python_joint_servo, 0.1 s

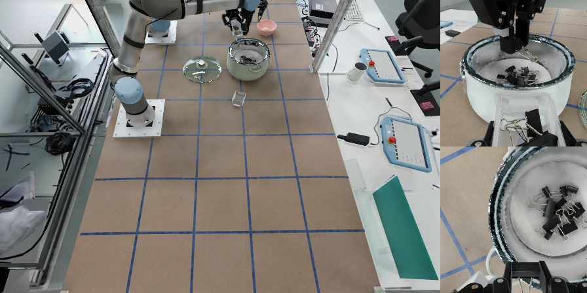R joints 119 -56 65 -100 -91 53, 578 91 197, 0 0 -100, -40 -92 0, 32. L joints -67 -102 -127 -51 28 102, 532 195 148, 27 -85 -46, -95 -30 0, 64. Camera 429 -1113 1015, 0 48 -88, 100 0 0
right.servo_j([2.072, -0.985, 1.128, -1.738, -1.585, 0.918])
right.gripper.move(0.032)
left.servo_j([-1.169, -1.779, -2.224, -0.888, 0.490, 1.777])
left.gripper.move(0.064)

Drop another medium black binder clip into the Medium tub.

right.servo_j([2.148, -0.903, 1.018, -1.709, -1.583, 0.526])
right.gripper.move(0.000)
left.gripper.move(0.024)
